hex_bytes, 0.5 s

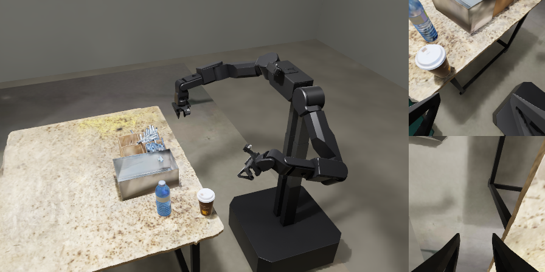R -147 1219 2008, -5 99 9, -88 -1 -47, 41. L 181 1079 1304, -68 65 34, 44 -1 90, 90. Base. Camera 1290, 0 56 83, 100 0 0

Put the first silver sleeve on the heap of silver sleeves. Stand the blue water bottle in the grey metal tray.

80080080080080080099C80080080080080080018E947800800
